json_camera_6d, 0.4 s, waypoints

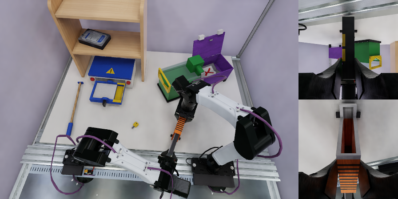R 163 97 867, 3 40 92, 92 34 -18, 33. L 94 246 794, 23 -8 97, -92 -34 19, 20. Camera 888, 2 -52 -85
{"right": {"position": [0.163, 0.097, 0.867], "rotation": [0.379, -0.854, 0.356, 0.925, 0.335, -0.181], "gripper": 0.033}, "left": {"position": [0.094, 0.246, 0.794], "rotation": [-0.311, 0.939, 0.149, -0.923, -0.336, 0.187], "gripper": 0.020}}

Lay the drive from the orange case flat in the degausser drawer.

{"right": {"position": [0.165, 0.099, 0.868], "rotation": [0.380, -0.855, 0.354, 0.924, 0.330, -0.194], "gripper": 0.000}, "left": {"position": [0.087, 0.255, 0.784], "rotation": [-0.322, 0.934, 0.158, -0.918, -0.349, 0.191], "gripper": 0.000}}
